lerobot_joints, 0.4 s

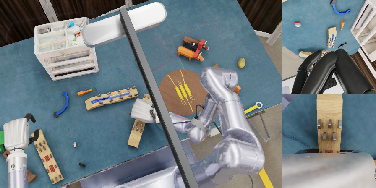R joints 66 -94 -14 -108 -43 73 -59, 308 -68 44, -6 7 -100, 62 79 2, 44, tips -16 93 120, -32 125 143, -31 74 86, -43 74 67, -58 71 57. L joints -35 -61 19 -111 66 89 7, 365 318 206, 25 -64 -73, 93 -4 35, 27, tips 20 96 117, 44 115 141, 34 77 77, 47 83 63, 62 81 51. Camera -24 59 1262, 33 -12 -94, -35 -94 0
{"right_j1.pos": 65.7, "right_j2.pos": -94.2, "right_j3.pos": -13.9, "right_j4.pos": -108.4, "right_j5.pos": -43.5, "right_j6.pos": 73.5, "right_j7.pos": -59.0, "right_grip.pos": 46, "right_thumb_x.pos": -15.5, "right_thumb_y.pos": 93.4, "right_thumb_z.pos": 119.7, "right_index_x.pos": -32.1, "right_index_y.pos": 124.9, "right_index_z.pos": 143.5, "right_middle_x.pos": -31.2, "right_middle_y.pos": 74.1, "right_middle_z.pos": 86.1, "right_ring_x.pos": -42.6, "right_ring_y.pos": 74.2, "right_ring_z.pos": 67.1, "right_little_x.pos": -58.4, "right_little_y.pos": 71.2, "right_little_z.pos": 57.1, "left_j1.pos": -35.4, "left_j2.pos": -60.8, "left_j3.pos": 18.6, "left_j4.pos": -111.4, "left_j5.pos": 66.2, "left_j6.pos": 88.8, "left_j7.pos": 7.2, "left_grip.pos": 29, "left_thumb_x.pos": 19.9, "left_thumb_y.pos": 95.6, "left_thumb_z.pos": 117.0, "left_index_x.pos": 44.1, "left_index_y.pos": 114.8, "left_index_z.pos": 141.1, "left_middle_x.pos": 33.7, "left_middle_y.pos": 76.9, "left_middle_z.pos": 77.0, "left_ring_x.pos": 46.7, "left_ring_y.pos": 83.5, "left_ring_z.pos": 62.6, "left_little_x.pos": 61.6, "left_little_y.pos": 80.7, "left_little_z.pos": 51.3}

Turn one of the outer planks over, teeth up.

{"right_j1.pos": 64.7, "right_j2.pos": -96.2, "right_j3.pos": -14.4, "right_j4.pos": -105.4, "right_j5.pos": -44.3, "right_j6.pos": 72.7, "right_j7.pos": -58.0, "right_grip.pos": 0, "right_thumb_x.pos": -15.7, "right_thumb_y.pos": 93.1, "right_thumb_z.pos": 120.2, "right_index_x.pos": -32.1, "right_index_y.pos": 125.5, "right_index_z.pos": 143.6, "right_middle_x.pos": -31.2, "right_middle_y.pos": 74.1, "right_middle_z.pos": 86.0, "right_ring_x.pos": -42.6, "right_ring_y.pos": 74.2, "right_ring_z.pos": 67.1, "right_little_x.pos": -58.4, "right_little_y.pos": 71.2, "right_little_z.pos": 57.1, "left_j1.pos": -35.4, "left_j2.pos": -60.8, "left_j3.pos": 18.6, "left_j4.pos": -111.4, "left_j5.pos": 66.2, "left_j6.pos": 88.8, "left_j7.pos": 7.2, "left_grip.pos": 35, "left_thumb_x.pos": 19.8, "left_thumb_y.pos": 95.7, "left_thumb_z.pos": 116.8, "left_index_x.pos": 44.1, "left_index_y.pos": 114.3, "left_index_z.pos": 141.0, "left_middle_x.pos": 33.7, "left_middle_y.pos": 76.9, "left_middle_z.pos": 77.0, "left_ring_x.pos": 46.7, "left_ring_y.pos": 83.5, "left_ring_z.pos": 62.6, "left_little_x.pos": 61.6, "left_little_y.pos": 80.7, "left_little_z.pos": 51.3}
